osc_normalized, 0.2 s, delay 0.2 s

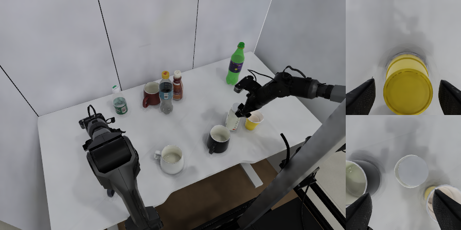R 245 -191 176, 35 13 -93, 37 -93 0, 66. L 365 349 79, 25 3 -97, 13 -99 1, 69. Camera -176 293 921, 54 -24 -81, -40 -92 0

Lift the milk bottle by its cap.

[0.034, -0.016, 0.009, 0.006, -0.011, 0.006, -0.33, 0.000, 0.000, 0.000, 0.000, 0.000, 0.000, -0.40]
